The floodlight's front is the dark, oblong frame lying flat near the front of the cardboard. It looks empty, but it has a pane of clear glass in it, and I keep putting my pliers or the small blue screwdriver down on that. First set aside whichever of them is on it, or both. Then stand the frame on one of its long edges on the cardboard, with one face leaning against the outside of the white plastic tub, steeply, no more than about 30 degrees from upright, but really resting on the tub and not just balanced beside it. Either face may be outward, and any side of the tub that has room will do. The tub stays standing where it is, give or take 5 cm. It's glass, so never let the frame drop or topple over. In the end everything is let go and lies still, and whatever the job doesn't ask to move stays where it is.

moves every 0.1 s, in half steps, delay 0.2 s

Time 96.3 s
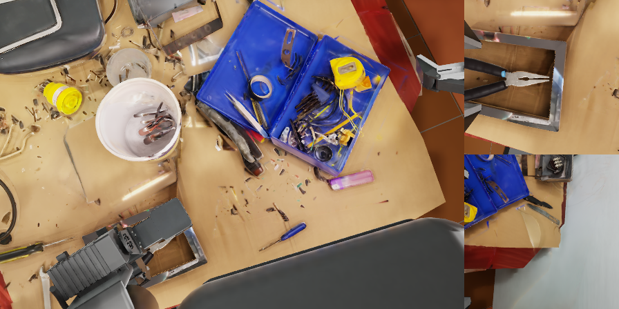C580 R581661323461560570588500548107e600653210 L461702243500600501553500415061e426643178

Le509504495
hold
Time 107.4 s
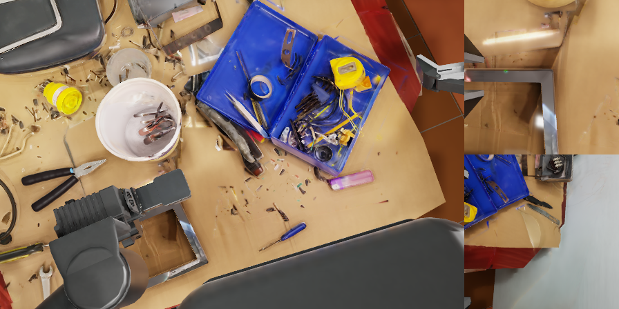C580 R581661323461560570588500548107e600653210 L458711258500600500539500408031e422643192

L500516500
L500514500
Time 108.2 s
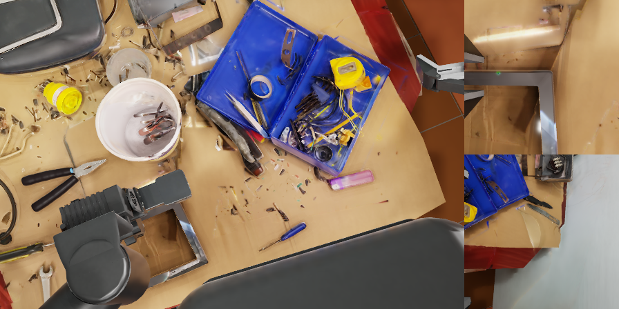C580 R581661323461560570588500548107e600653210 L458717259500600500539500408025e424644191

L499502497500498500487
L501502498500498500487
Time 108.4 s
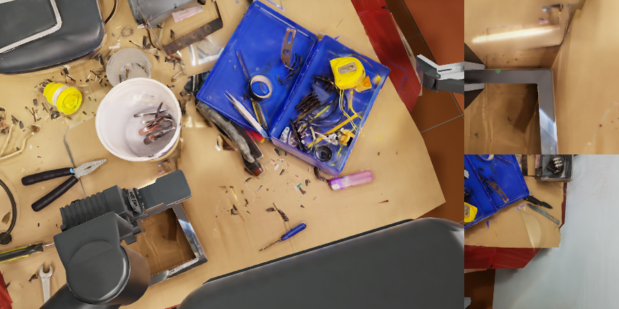C580 R581661323461560570588500548107e600653210 L458717259500600500539500408015e424644191

L501502498498500499487
hold
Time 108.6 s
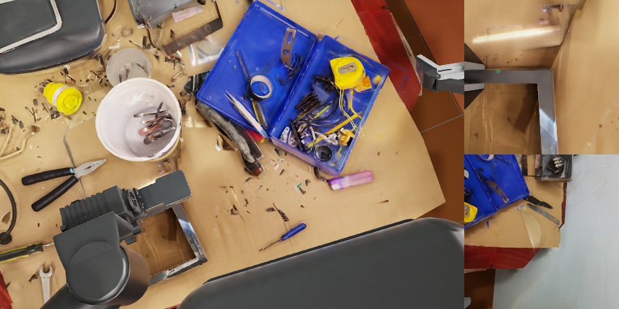C580 R581661323461560570588500548107e600653210 L458717259500600501539501408015e424644191

hold
hold
hold
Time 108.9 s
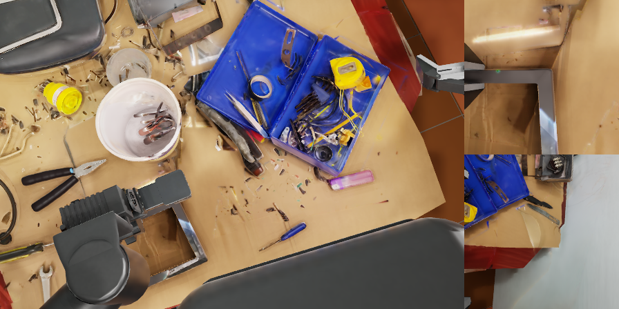C580 R581661323461560570588500548107e600653210 L458717259500600500539500408015e424644191

L502490496509500504490
L502480494518500509490
L504470491524500510490
L506466490526500511490
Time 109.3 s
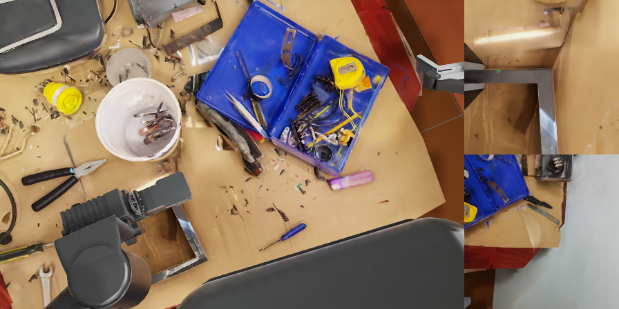C580 R581661323461560570588500548107e600653210 L457716259498600505540505408015e424644189

L507462483528500511490
L512460481530502510490e515494437
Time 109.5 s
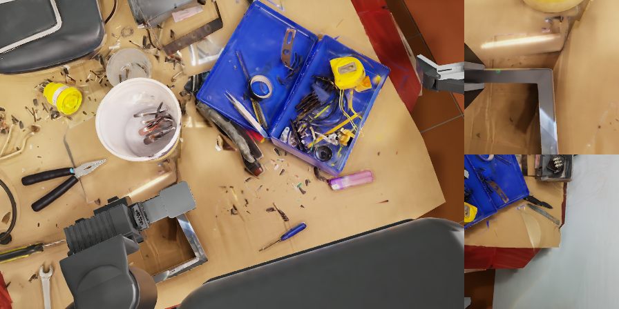C580 R581661323461560570588500548107e600653210 L457713259493599514539516409015e424643186

L511460483531502513490e522496431
L515464485530502512490
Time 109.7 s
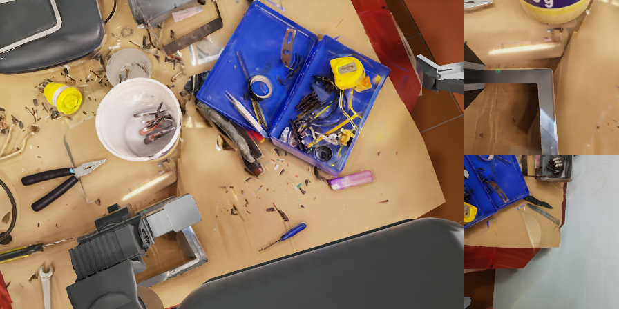C580 R581661323461560570588500548107e600653210 L458709258488596525538528412015e424643181

L519464495530506510490
L519464506530508510490
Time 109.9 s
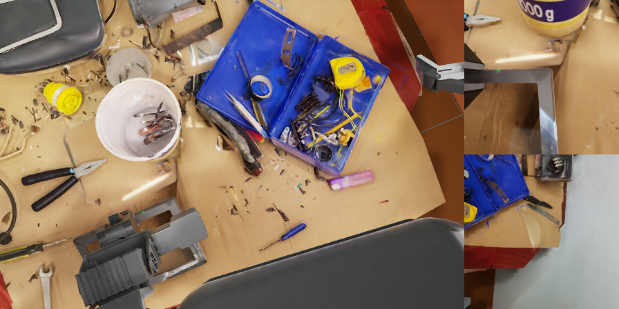C580 R581661323461560570588500548107e600653210 L458705257483591537535540416015e426642175

L515464517530510510490e519492458
L516466524531512508490e519492460
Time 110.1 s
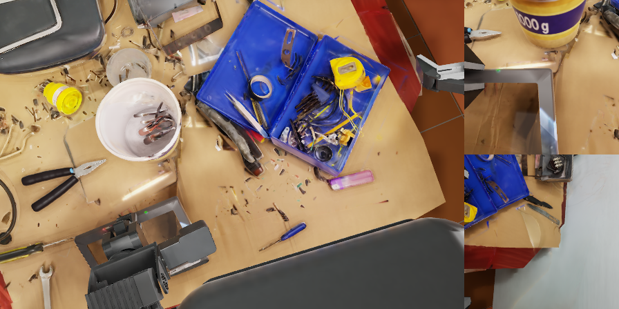C580 R581661323461560570588500548107e600653210 L460701257481586548531551420015e428642171

L513468527531510508490
L512472533531512508490
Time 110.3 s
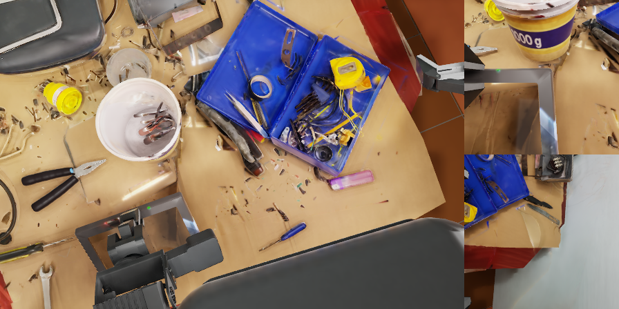C580 R581661323461560570588500548107e600653210 L462698260480579558525562425015e429641168

L511476537531514508490
L508478538531514508490
